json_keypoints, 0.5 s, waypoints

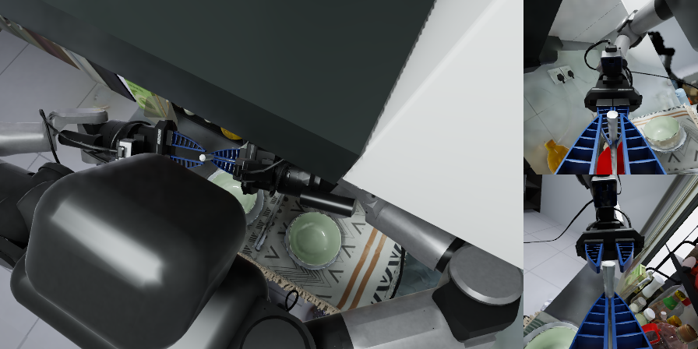R 249 80 306, -20 95 -25, 85 30 43, 3. L 228 99 339, 24 -95 18, -85 -29 -44, 22. Camera 89 -132 963, 26 15 -96, 50 -87 0
{"right": {"points": [273.6, -33.4, 335.7, 239.5, 76.8, 300.6, 259.2, 83.6, 310.6]}, "left": {"points": [199.3, 213.3, 317.2, 209.8, 92.6, 329.4, 245.6, 105.0, 348.0]}}

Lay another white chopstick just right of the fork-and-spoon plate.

{"right": {"points": [273.2, -33.6, 335.8, 240.7, 77.1, 301.3, 257.8, 82.9, 309.9]}, "left": {"points": [194.3, 233.8, 312.8, 204.7, 112.8, 324.1, 241.5, 125.5, 343.1]}}
